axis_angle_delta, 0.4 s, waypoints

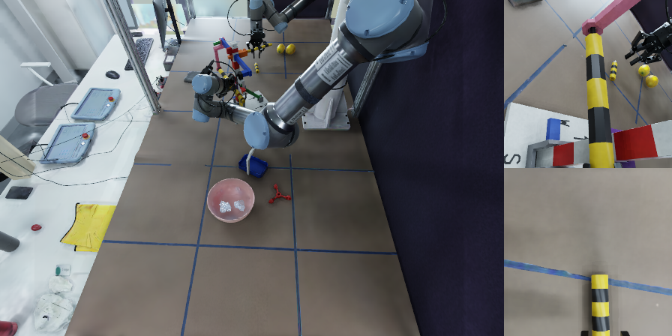R 400 -459 86, -2 21 -98, 99 16 1, 32. L 516 32 208, -30 -75 -60, -60 -34 72, 22. Camera 360 1117 1016, 3 -58 -82, -100 -4 -2

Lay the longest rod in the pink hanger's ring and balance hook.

right position: 0.1 -0.1 -0.1; rotation: -0.37 -0.62 -0.69 0.1; gripper: 3.2
left position: 0.0 0.0 0.0; gripper: 4.3
